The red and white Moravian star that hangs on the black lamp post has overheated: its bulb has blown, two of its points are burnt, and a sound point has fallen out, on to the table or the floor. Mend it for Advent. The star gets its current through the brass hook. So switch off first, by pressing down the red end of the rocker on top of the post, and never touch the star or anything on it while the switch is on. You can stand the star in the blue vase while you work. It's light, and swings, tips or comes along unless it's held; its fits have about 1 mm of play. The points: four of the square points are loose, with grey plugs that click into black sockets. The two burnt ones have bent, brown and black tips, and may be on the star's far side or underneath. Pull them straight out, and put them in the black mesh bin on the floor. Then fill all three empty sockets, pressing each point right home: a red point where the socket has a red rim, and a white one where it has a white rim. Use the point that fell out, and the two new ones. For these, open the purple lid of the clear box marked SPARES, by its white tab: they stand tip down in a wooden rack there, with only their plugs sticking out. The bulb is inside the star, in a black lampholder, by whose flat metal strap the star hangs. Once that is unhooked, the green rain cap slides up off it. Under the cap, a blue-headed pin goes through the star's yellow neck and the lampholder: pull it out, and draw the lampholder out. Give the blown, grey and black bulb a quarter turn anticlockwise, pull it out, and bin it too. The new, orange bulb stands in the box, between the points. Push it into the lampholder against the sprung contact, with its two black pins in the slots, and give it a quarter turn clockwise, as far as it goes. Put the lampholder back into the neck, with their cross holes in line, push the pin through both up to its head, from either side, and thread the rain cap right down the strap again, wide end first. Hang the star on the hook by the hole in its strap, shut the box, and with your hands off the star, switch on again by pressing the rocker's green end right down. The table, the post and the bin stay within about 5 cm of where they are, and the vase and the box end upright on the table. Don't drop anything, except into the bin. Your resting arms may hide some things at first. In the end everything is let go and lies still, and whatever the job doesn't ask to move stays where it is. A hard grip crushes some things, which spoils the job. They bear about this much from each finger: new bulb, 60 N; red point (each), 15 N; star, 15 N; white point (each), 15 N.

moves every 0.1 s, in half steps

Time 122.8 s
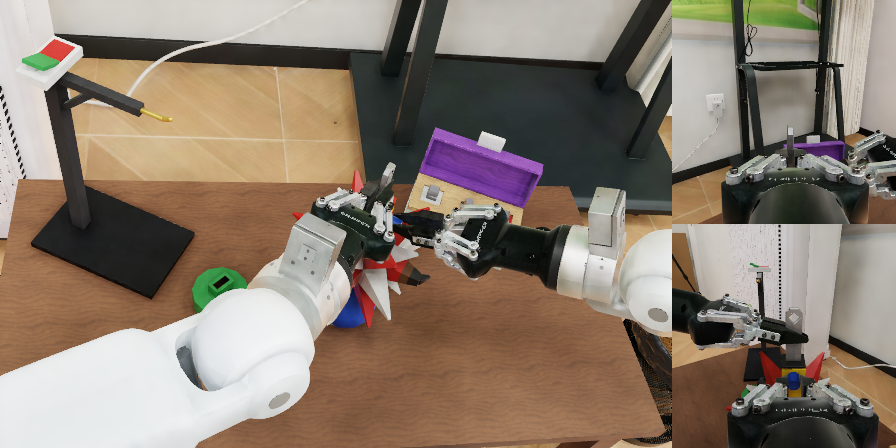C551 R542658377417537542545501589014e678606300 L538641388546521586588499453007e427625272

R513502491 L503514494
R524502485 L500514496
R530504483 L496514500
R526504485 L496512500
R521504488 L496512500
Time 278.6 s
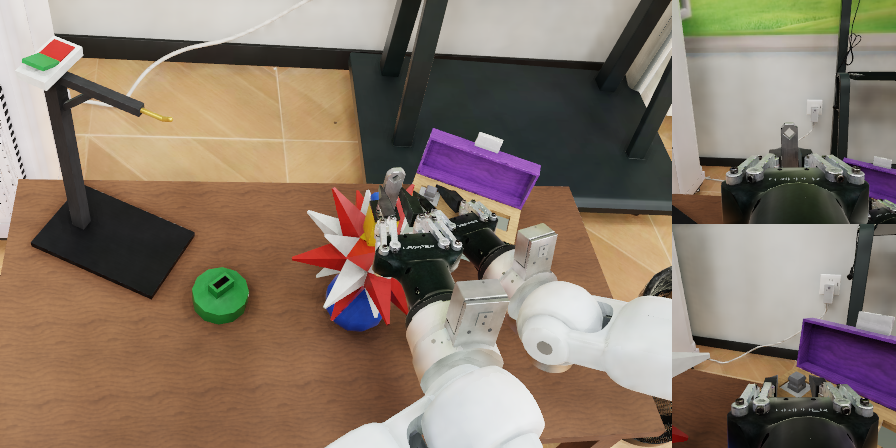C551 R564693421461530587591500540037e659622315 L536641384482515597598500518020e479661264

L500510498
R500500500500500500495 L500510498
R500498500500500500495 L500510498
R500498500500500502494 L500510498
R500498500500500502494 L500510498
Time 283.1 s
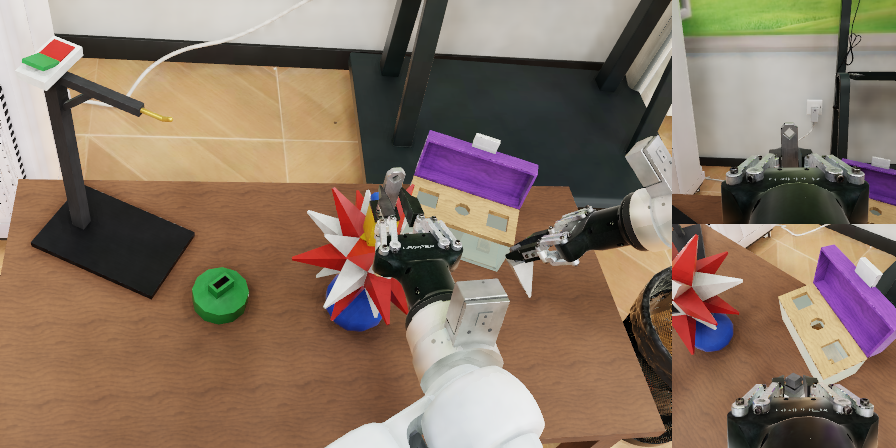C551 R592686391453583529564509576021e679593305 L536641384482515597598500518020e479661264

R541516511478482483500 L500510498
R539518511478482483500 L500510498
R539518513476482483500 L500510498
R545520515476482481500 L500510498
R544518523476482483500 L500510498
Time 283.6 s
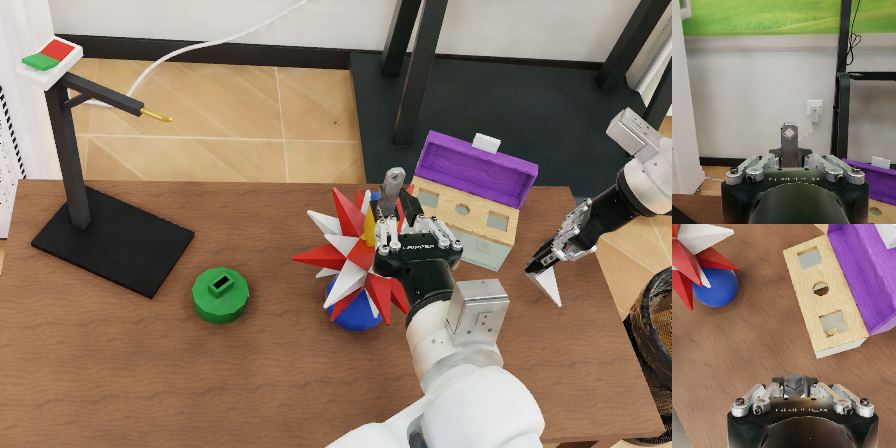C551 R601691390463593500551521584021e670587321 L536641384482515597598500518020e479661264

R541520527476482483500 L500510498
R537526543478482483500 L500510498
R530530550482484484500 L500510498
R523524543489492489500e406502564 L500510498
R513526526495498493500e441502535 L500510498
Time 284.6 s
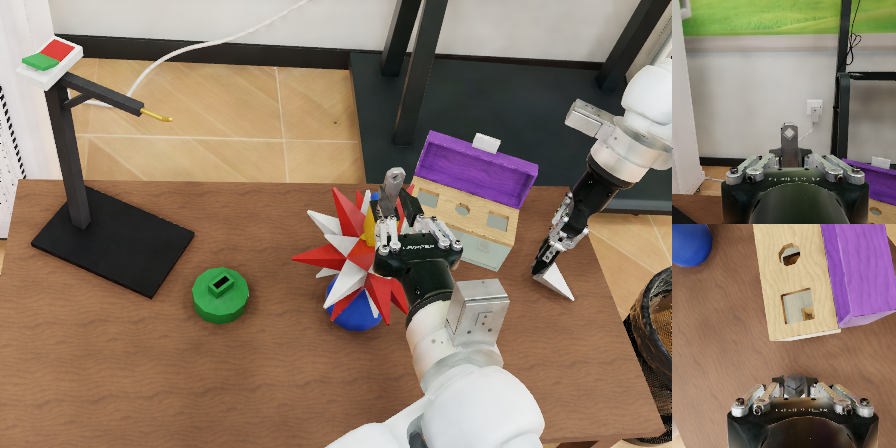C551 R609703398478594476541532586021e642589343 L536641384482515597598500518020e479661264

R500510504e485496508 L500510498
R499510506e483496508 L500510498
R509512505 L500510498
R507510505 L500510498
R504508502 L500510498
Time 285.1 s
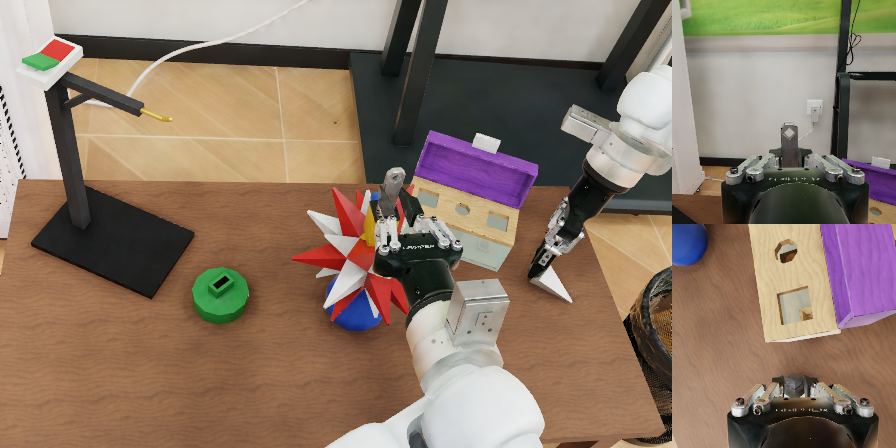C551 R609706399477594476541532586022e639590344 L536641384482515597598500518020e479661264

R504504502 L500510498
R502500504 L500510498
R502500504 L500510498
R502498504 L500510498
L500510498
L500510498
L500510498
R502498502500500500523 L500510498
R502498502500500500523 L500510498
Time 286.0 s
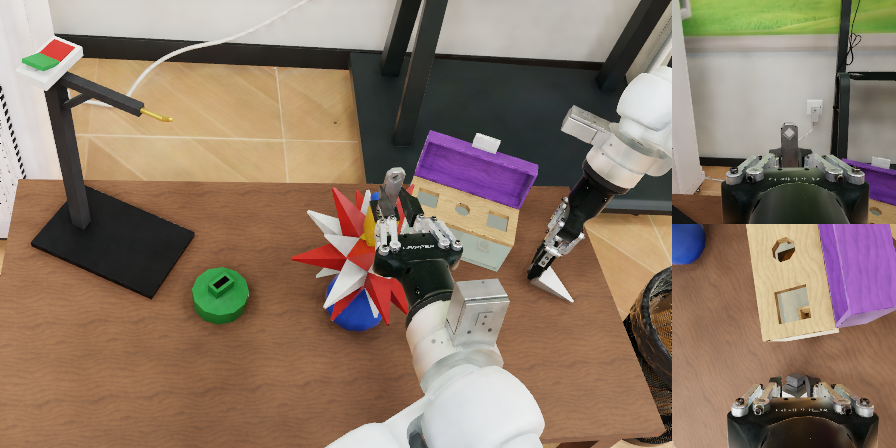C551 R609706399477594476541532586033e639590344 L536641384482515597598500518020e479661264

R500500500500500500517 L500510498
R498500500500500500505 L500510498
L500510498
L500510498
L500510498
R507462505504502504500 L500510498
R517426510507502509500 L500510498
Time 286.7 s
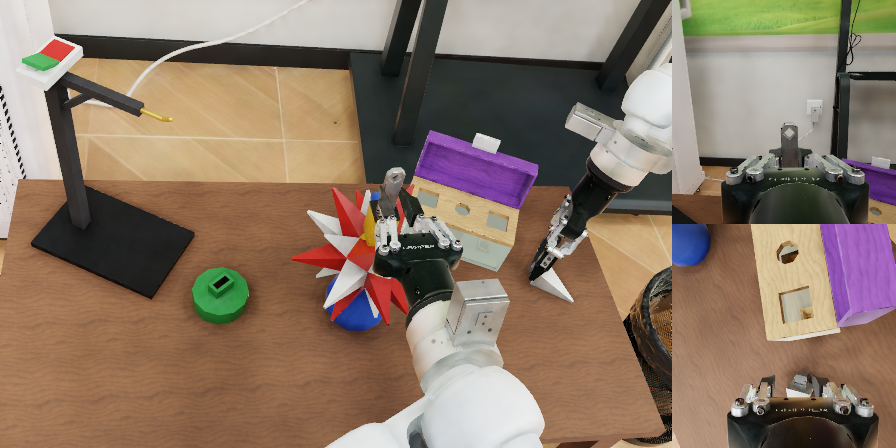C551 R610702399476594477540531586044e643588342 L536641384482515597598500518020e479661264

R523442509518508518500 L500510498
R517482496523510525500 L500510498
R517508476523510527500 L500510498
R511510477525510527500 L500510498
R513510475523510527500 L500510498
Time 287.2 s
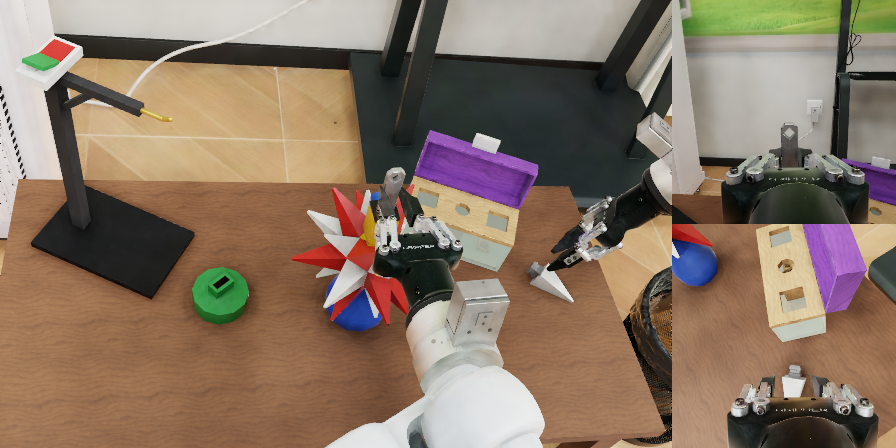C551 R614699399455589501542521588044e664585327 L536641384482515597598500518020e479661264

R513510475523510527500 L500510498
R514510480523510527500 L500510498
R517512478523510527500 L500510498
R519514478523510527500 L500510498
R521516476523512525500 L500510498
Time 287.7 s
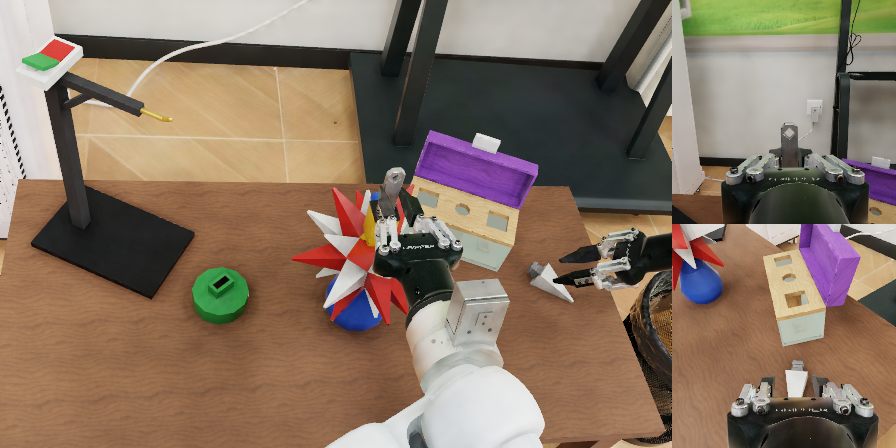C551 R616701396437574522545512589044e675589313 L536641384482515597598500518020e479661264

R521516478523512525500 L500510498
R519516478523510527500 L500510498
R520518480520510522500 L500510498
R522520482516510518500 L500510498
R518514486515508514500 L500510498
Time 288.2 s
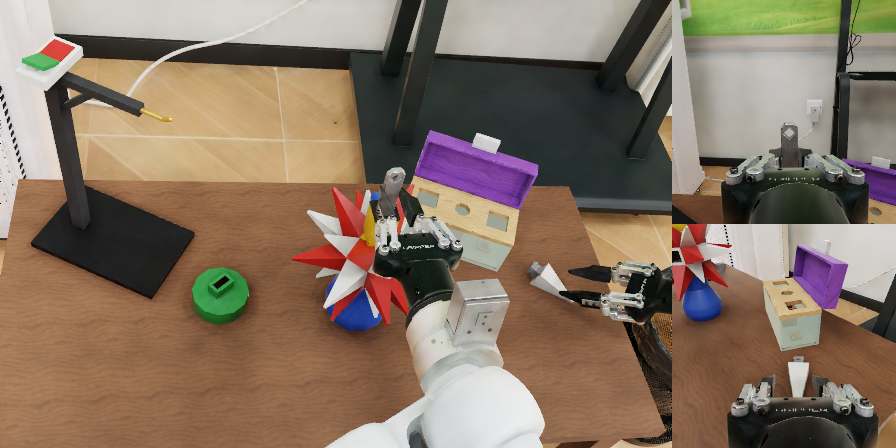C551 R619704393425551543551504586044e678596306 L536641384482515597598500518020e479661264

R518514488515506514500 L500510498
R513510489514506516500 L500510498
R514516485514506516500e494548481 L500510498
R509514489509504509500e498538480 L500510498
R509512495 L500510498
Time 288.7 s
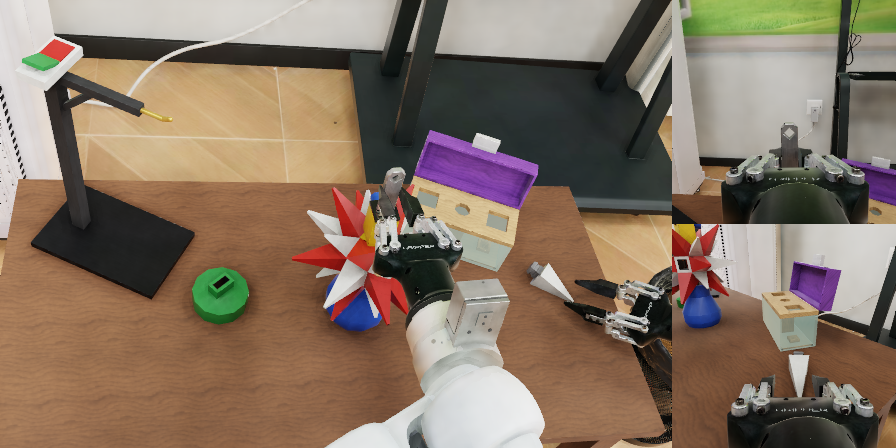C551 R621706391422537551555501584044e677603303 L536641384482515597598500518020e479661264

L500510498
L500510498
L500510498
L500510498
L500510498
L500510498
L500510498
R487504511500502500500 L500510498
R478508520500504500500 L500510498
R476508519 L500510498
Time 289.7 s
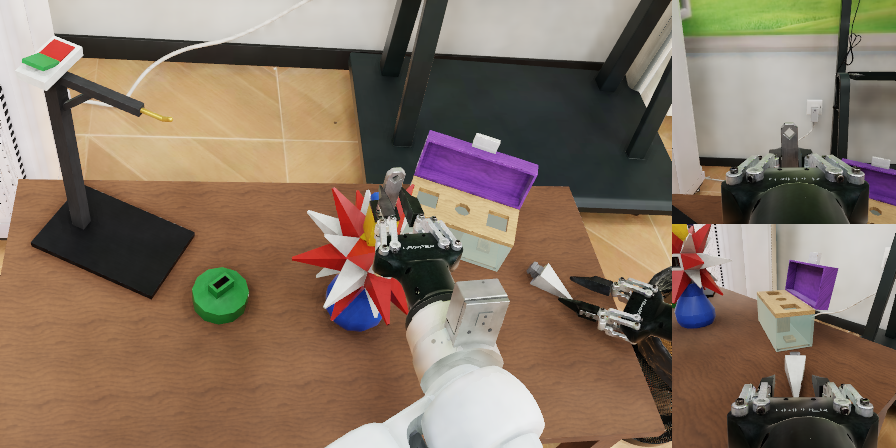C551 R619707393423537552556500583044e676605304 L536641384482515597598500518020e479661264

R478506516 L500510498
R486506515e497518494 L500510498
R488506513500502500500e497520490 L500510498
R493504511 L500510498
R491506507 L500510498
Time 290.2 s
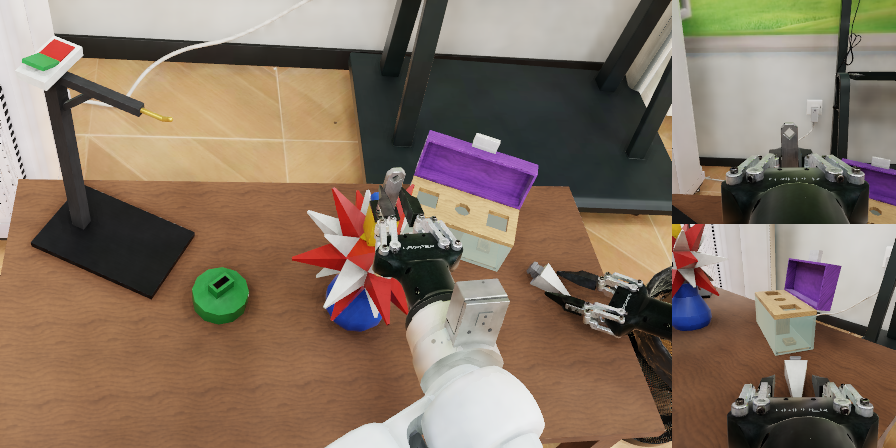C551 R615708396423536553557500582044e675608304 L536641384482515597598500518020e479661264

R491506509 L500510498
R489506509 L500510498
R491504507e499512492 L500510498
R498500504e501510488 L500510498
L500510498
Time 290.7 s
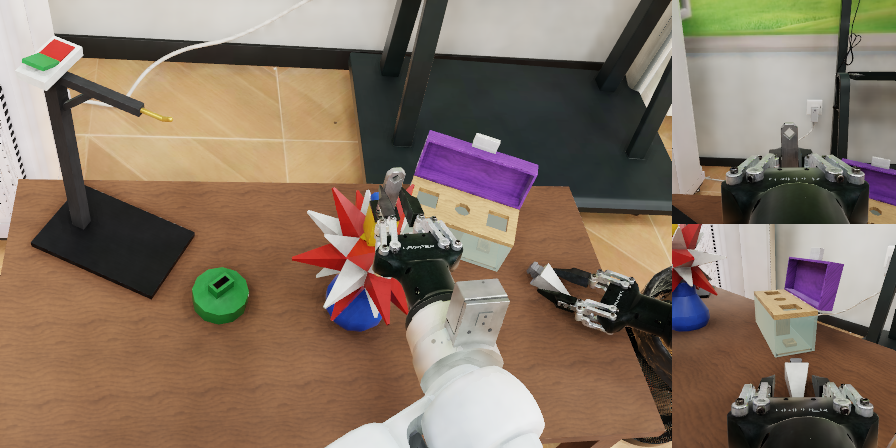C551 R613709397423536553557500582044e674610303 L536641384482515597598500518020e479661264

R502502500500502500495 L500510498
R502502500498500500495 L500510498
R500500498498500500492 L500510498
R502498502500502500492 L500510498
R500498502500500500492 L500510498
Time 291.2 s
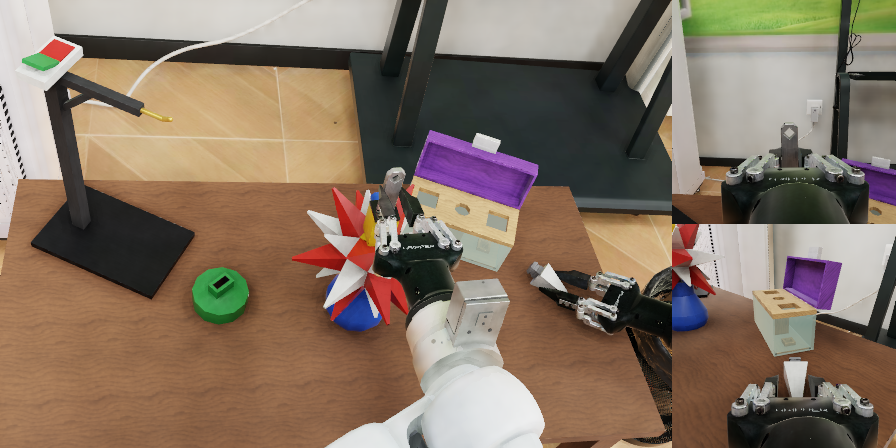C551 R613709397424537553558501582034e674610303 L536641384482515597598500518020e479661264

R500500500500500500492 L500510498
R500500502500500500492 L500510498
R500500500500500500492 L500510498
R500500500500500500492 L500510498
R500500500500500500492 L500510498
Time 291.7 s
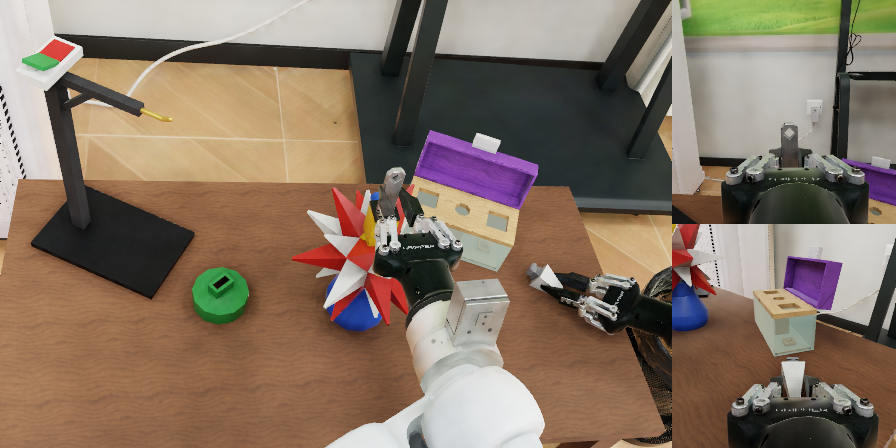C551 R613709397424537553557501582025e674610303 L536641384482515597598500518020e479661264

R500500500500500500495 L500510498
R500500500500500500495 L500510498
R500500500500500500506 L500510498
L500510498
L500510498
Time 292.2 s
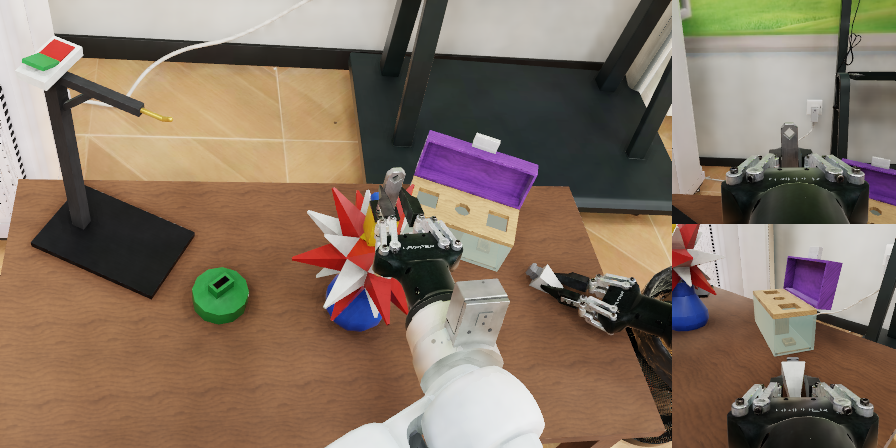C551 R613709397424537553557501582025e674610303 L536641384482515597598500518020e479661264

L500510498
L500510498
L500510498
L500510498
L500510498
R489458493 L500510498
R480414484498500498500 L500510498
R461416471498498496500 L500510498
R446444461498496496500 L500510498
R435466450496496496500 L500510498
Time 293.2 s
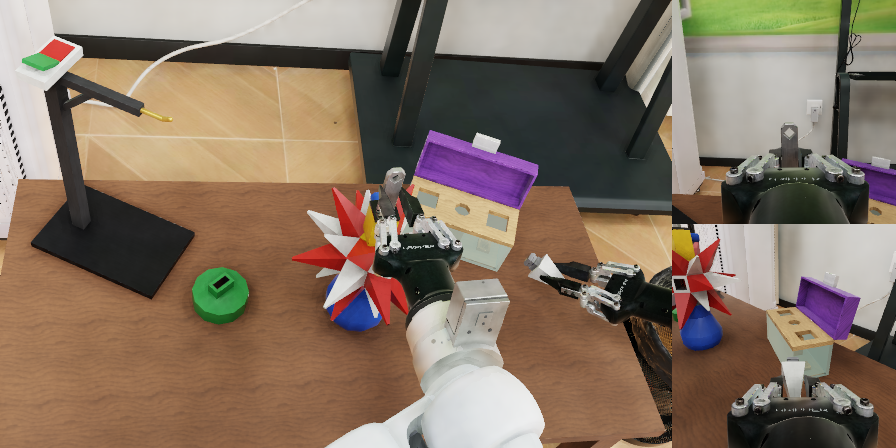C551 R606696392425541552557500582025e682599297 L536641384482515597598500518020e479661264

R458476467e513484475 L500510498
R458476465498498498500e513488475 L500510498
R454476462496498496500 L500510498
R441470453495496495500 L500510498
R457476469 L500510498
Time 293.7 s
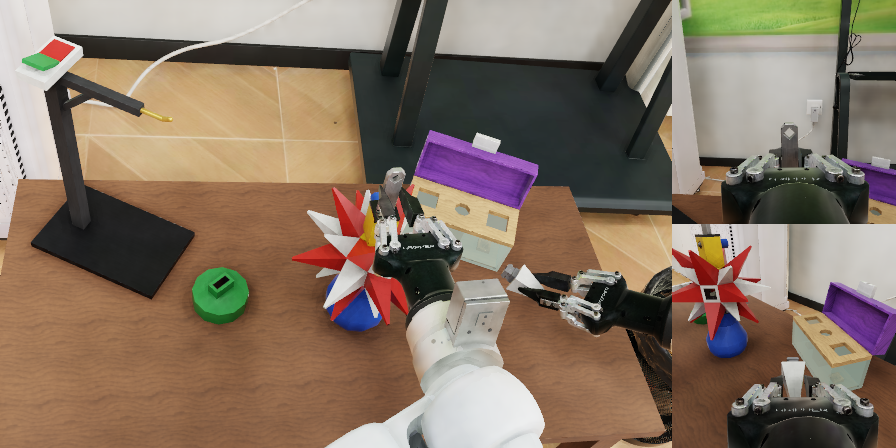C551 R596692383426546550556500583025e685594292 L536641384482515597598500518020e479661264

R457474469498498498500 L500510498
R454476462496500496500 L500510498
R441468453496498496500 L500510498
R458476467 L500510498
R458476467498496498500 L500510498
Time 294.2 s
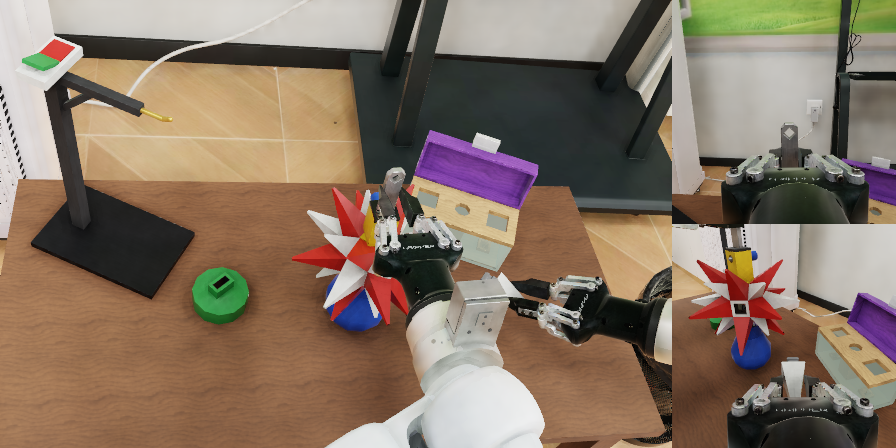C551 R585686374428550548555500583025e686590289 L536641384482515597598500518020e479661264

R454476462496498496500 L500510498
R441468455496498496500 L500510498
R457476469 L500510498
R455474473498498498500 L500510498
R453478472498498496500 L500510498
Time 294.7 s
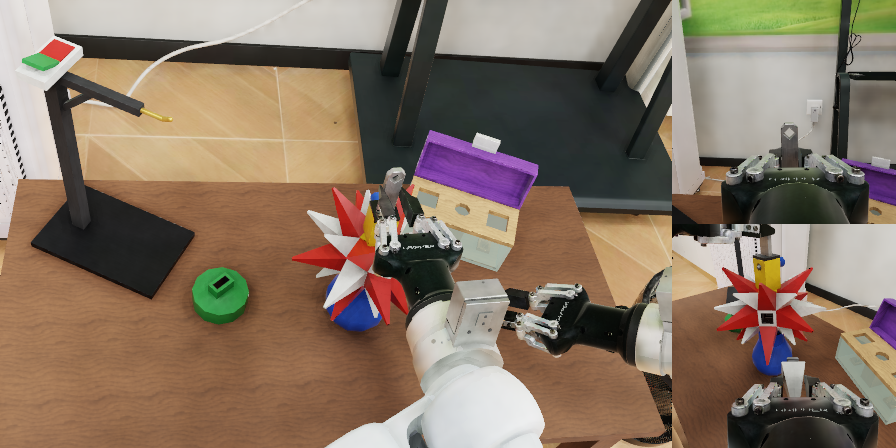C551 R574681367430554546555500584025e686589288 L536641384482515597598500518020e479661264

R443470469498496498500 L500510498
R457480475 L500510498
R462484494 L500510498
R467494506 L500510498
R471494511 L500510498
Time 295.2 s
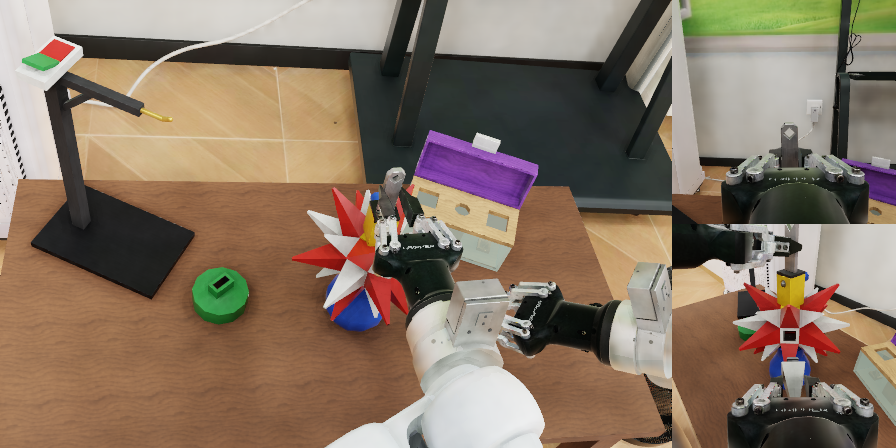C551 R565677364430555545554500584025e685592291 L536641384482515597598500518020e479661264

R477496509 L500510498
R483498510e493520505 L500510498
R485498508e495520505 L500510498
R487500507 L500510498
R487502505498500498500 L500510498
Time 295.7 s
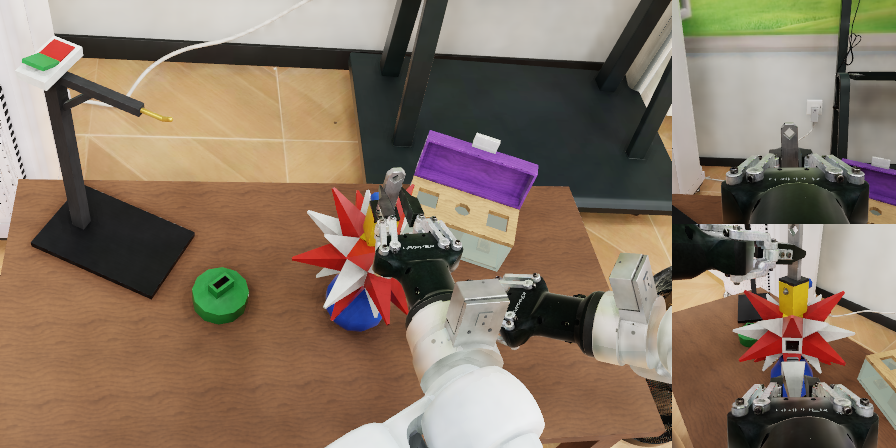C551 R561677365430556545554500584025e684595293 L536641384482515597598500518020e479661264

R487500507 L500510498
R489496505 L500510498
R496498504 L500510498
L500510498
L500510498
L500510498
L500510498
L500510498
L500510498
R496500502500502500500 L500510498
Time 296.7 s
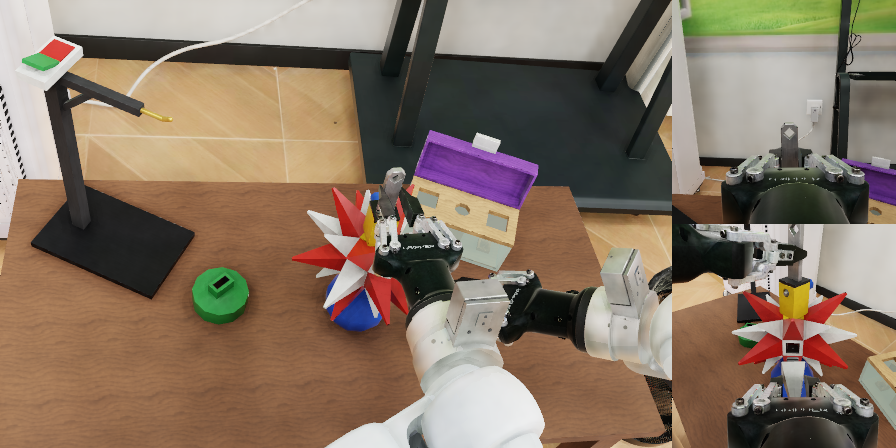C551 R559677366431556545554500584025e683597295 L536641383482515597598500518020e479661264

R489500505500506500500 L500510498
R486498502 L500510498
R484498498500504500500 L500510498
R486500502502506498500 L500510498
R484498498500504500500 L500510498
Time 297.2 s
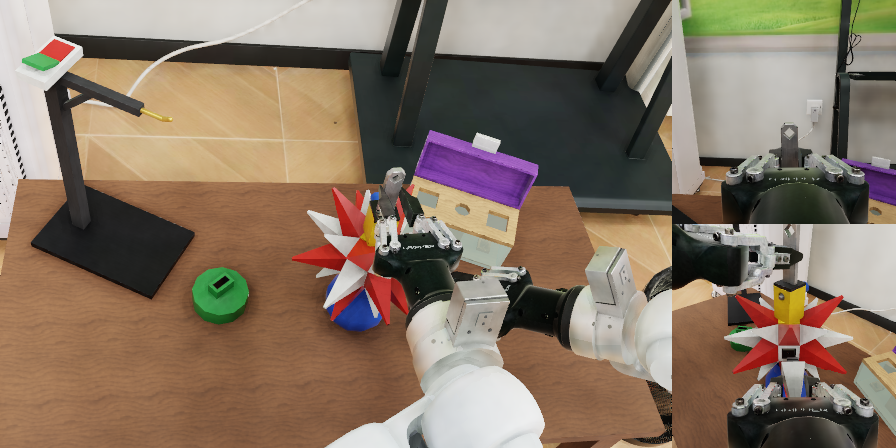C551 R557677368434557549558498581025e681599297 L536641383482515597598500518020e479661264

R484500498 L500510498
R485500504500502500500 L500510498
R489500505 L500510498
R489498505 L500510498
R489500507 L500510498
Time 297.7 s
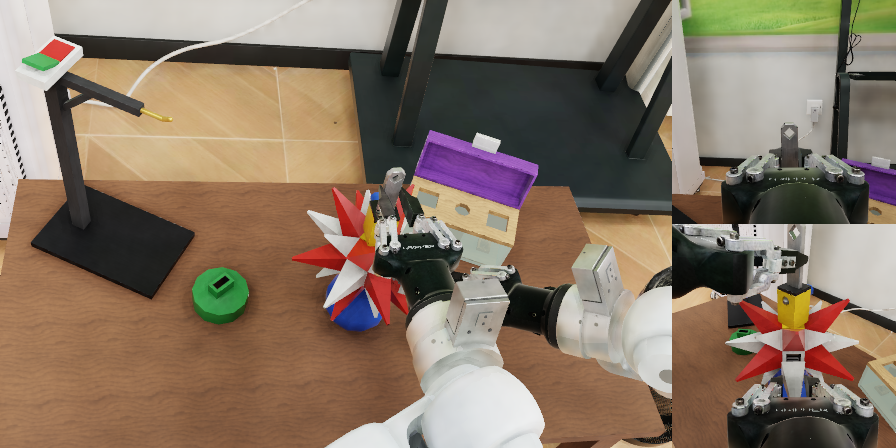C551 R554677369434557549559499581025e680601299 L536641383482515597598500518020e479661264

R489500509 L500510498
R489500509 L500510498
R489500507 L500510498
R489500505 L500510498
R489502505 L500510498
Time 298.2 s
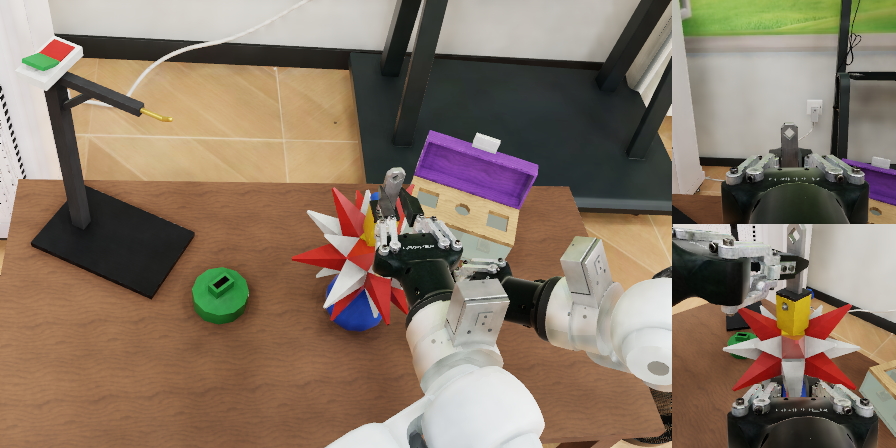C551 R551677371434557550559498580025e678603301 L536641384482515597598500518020e479661264

R487500507 L500510498
R489500507 L500510498
R489502505 L502510498
R500500500 L502510498
R500500500 L506510497
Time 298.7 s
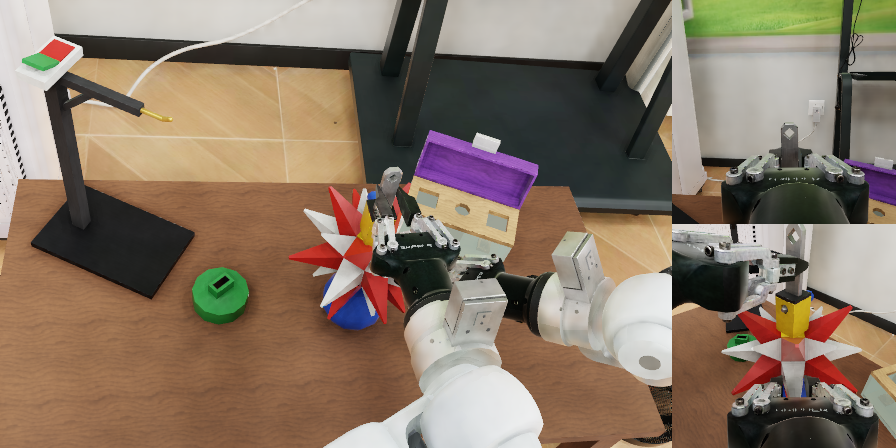C551 R550677372434557550559498581025e677604302 L535641384482515597598500519020e479661264

L506510497
L506510497
L506510497
R500500500500500500514 L506510497
R500500500500500500510 L506510497
R500500500500500500507 L504510496
L504510496
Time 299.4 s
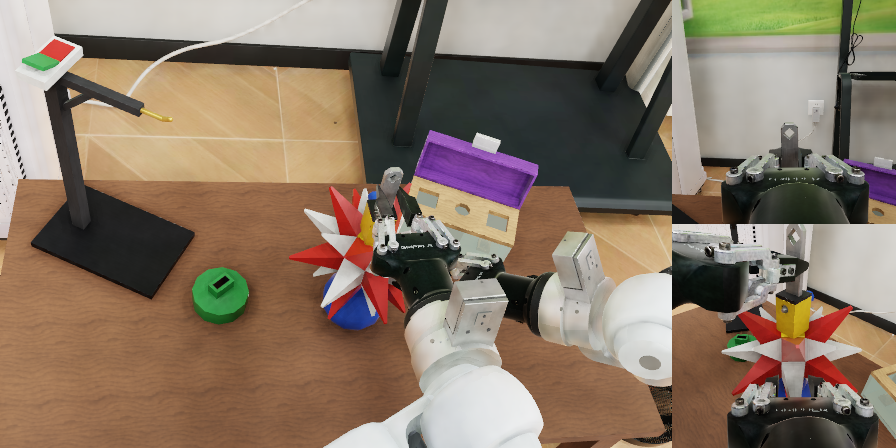C551 R550677372434557550559498581034e678604302 L535641384482515597598500518020e479661264

L504510496
L504510496
R522490484 L506510497
R544480469 L506510497
R551478462 L504510496
R531486473 L504510496
R525496477 L504510496
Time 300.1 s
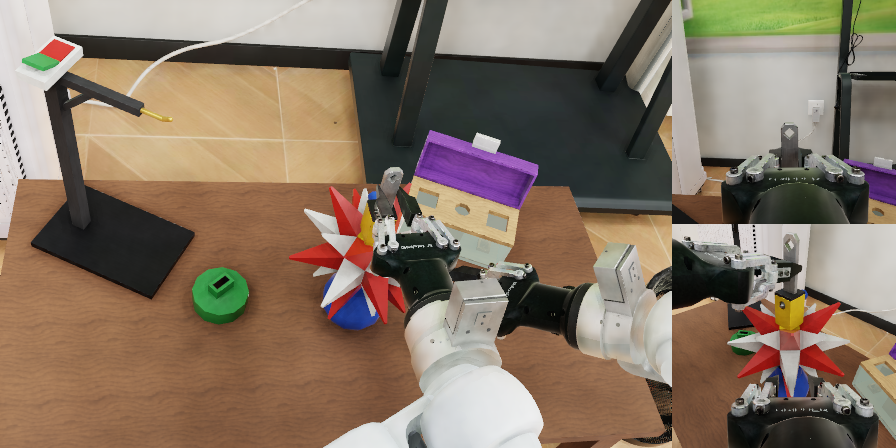C551 R558673367434556550559498580034e683596295 L535641384482515597598500518020e479661264

R525498477 L504510496
R527502477 L504510496
R522502480 L504510496
R518502484 L504510496
R514502485 L504510496
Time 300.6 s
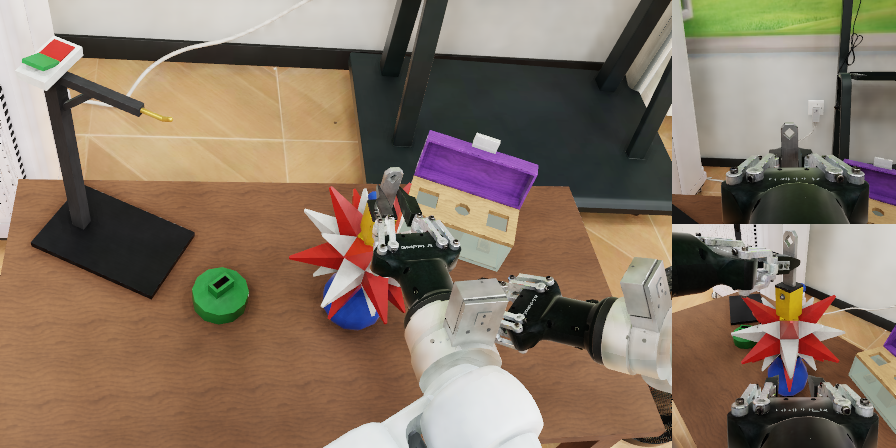C551 R563673363434556550560498580034e686592290 L535641384482515597598500518020e479661264

R512500485 L504510496
R512500485 L504510496
R514500487 L504510496
R511502489 L504510496
R505502493 L504510496
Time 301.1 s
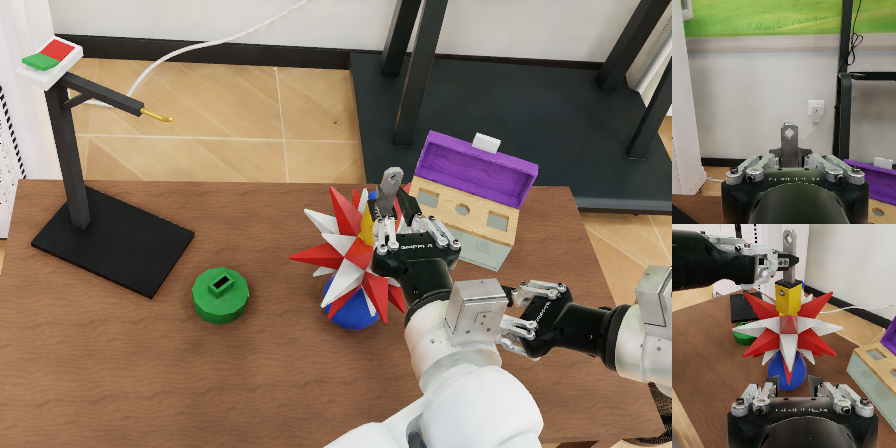C551 R566673361434557550560498580034e687589288 L535641384482515597598500518020e479661264

R501502494 L504510496
R499500494 L504510496
R499500494 L504510496
R500500496 L504510498
L504510496
L504510496
L504510496
L504510496
R505500529498516500495 L502506498
R513502560496530498495 L500502498500500500490
R503498543498520500492 L500502498
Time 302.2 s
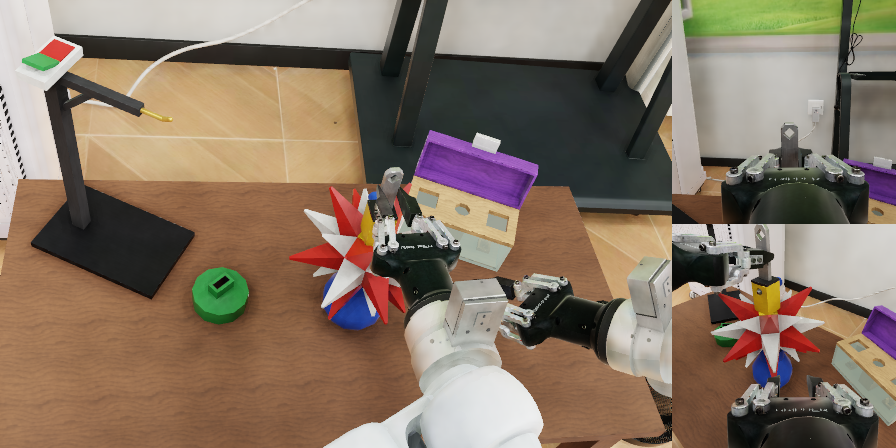C551 R568673367441558556569499573030e686592290 L535641383482515597598500518020e479661264

R502494549498520500492 L500502500500500500517
R512500566494532497492 L500502500500500500517
R504494551498522500492 L500502500500500500515
R499494540500516500492 L502466498502500500505
R510500550498522498492 L502436498e525504507
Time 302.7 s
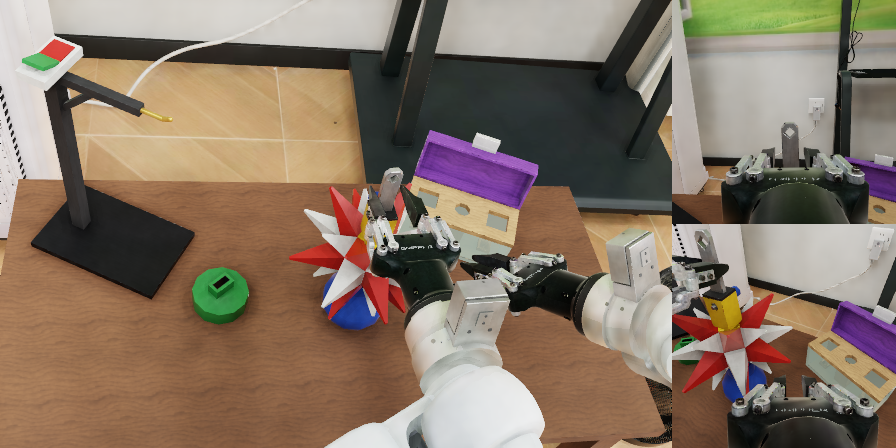C551 R570674378455561565582500557017e682598295 L535639383482516597598502518036e479660264

R508496555498524500492 L502414502e533504514
R508496555498524500493 L482418498502506496500
R507496557496526498495 L468422494500514498500
R506496555496524500495e470546529 L459424493502514500500
R507494561498526500495e464550532 L445448488502520498500
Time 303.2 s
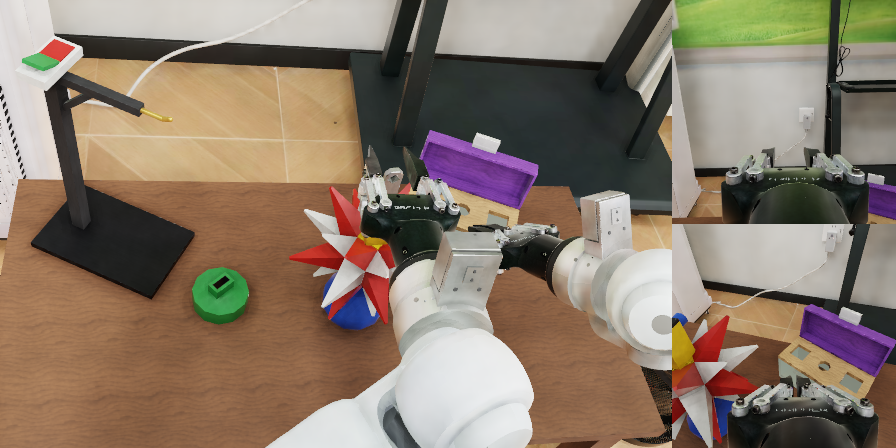C551 R572673391471564571593501536003e676606303 L531623382493517598600501507036e474658264

R514500566496532500500 L434480482500528498500e331442478
R504498551498524500500 L435492484502520500500e347436486
R502494549498520500500 L443498489504518502500
R508498551496524500500 L451522486500522500500
R509496557498526498500 L437532485500520502500
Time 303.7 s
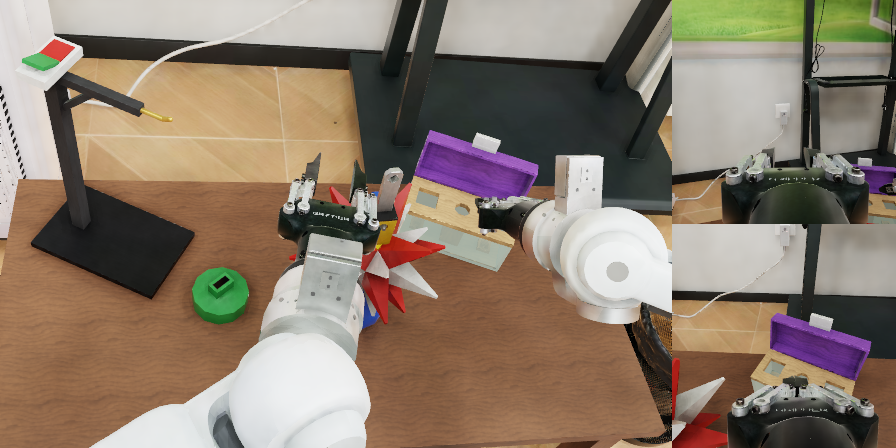C551 R575674403489567574599500514000e667615312 L518627379514518597599500486036e439641254

R506496555498526500500 L441538485500520502500e384384438
R506496555498526500500 L441544485500520504500e400378444
R507496557498524500500 L441548487498522504500
R502496536498514500500 L443550487498522504500
R500496516e485512504 L439550489500520504500
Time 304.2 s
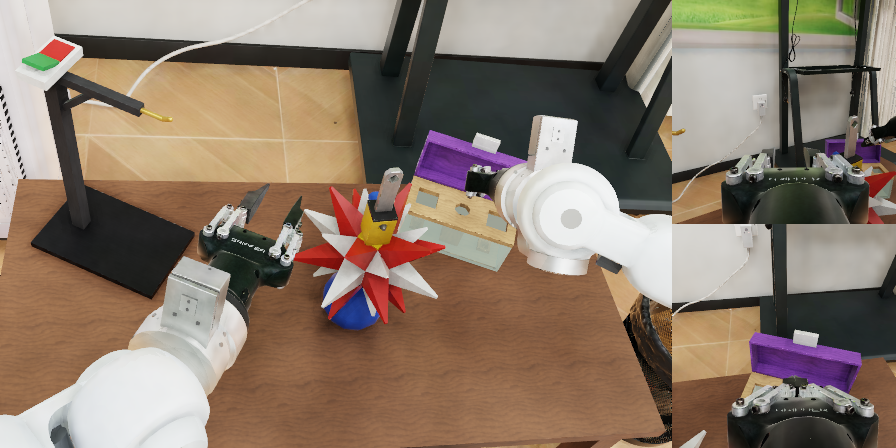C551 R576674413503568573600499497000e657620319 L508637375532519593594500467036e418614242

R500496504e496508498 L441554487498520504500
L443558489498518504500
L445556490498518504500
L447558490498518502500
L449560492498518502500
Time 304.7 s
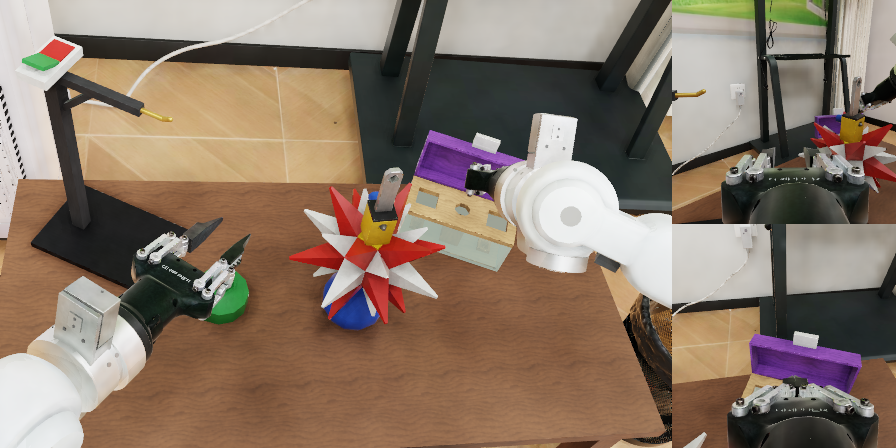C551 R576674414503568573600499496000e656621319 L495651371550521584586500448036e412597239

L453566490498516504500
L455566491498514504500
L461568491498512502500
L464570496500512500500
L468570496500512500500e516552498
